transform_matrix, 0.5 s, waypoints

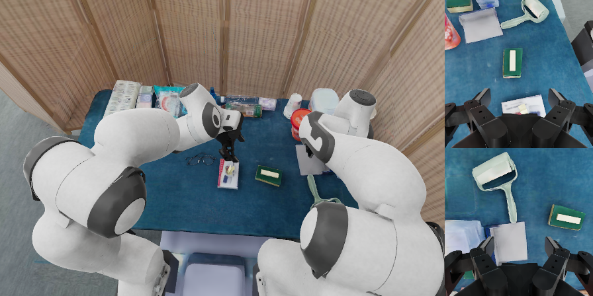R 403 -368 224, 0 0 -100, 0 100 0, 74. L 410 -65 211, -11 -51 -85, -98 20 1, 85. Camera -94 -31 1104, 49 3 -87, 7 -100 1
right matrix: -1.000 0.001 -0.002 0.403 0.001 1.000 0.004 -0.368 0.002 0.004 -1.000 0.224; gripper: 0.074
left matrix: -0.165 -0.980 -0.110 0.410 -0.834 0.199 -0.515 -0.065 0.526 0.007 -0.850 0.211; gripper: 0.085

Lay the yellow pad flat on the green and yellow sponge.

done
